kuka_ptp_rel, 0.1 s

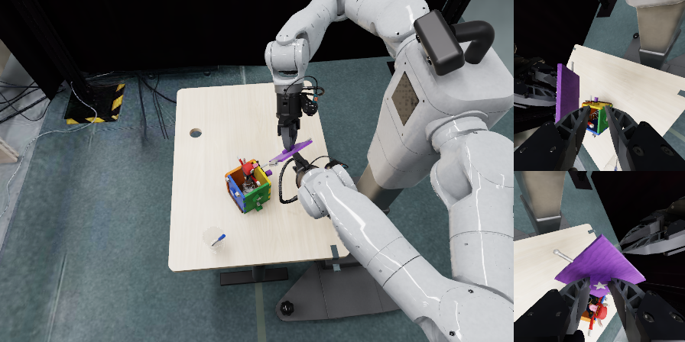R joints -38 -22 29 -129 3 -12 60, 295 -57 288, -1 62 -79, 45 71 55, 30. L joints -8 -21 21 -133 -7 -8 -46, 269 38 289, 0 -61 -79, -44 71 -55, 23. Camera 428 470 1071, -4 -50 -86, -100 9 0

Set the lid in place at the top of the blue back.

R: PTP_REL {A1 -0.62, A2 -1.35, A3 -0.89, A4 0.30, A5 -1.60, A6 0.77, A7 -0.60}
R: GRIP(0.0)
L: GRIP(24.0)
